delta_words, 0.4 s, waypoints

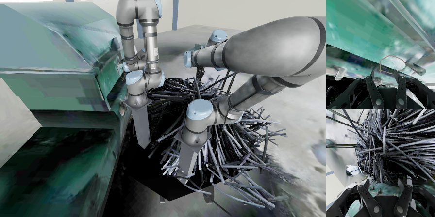R 246 422 886, -10 87 48, -14 47 -87, 88. L -352 520 1175, -74 62 26, -9 -47 88, 65. Camera 846, 0 65 76, 100 0 0

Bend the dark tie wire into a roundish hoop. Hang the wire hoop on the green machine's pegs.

R right 0 tipaway 0 L right 15 up 19 near 7 tipaway 0 open 22
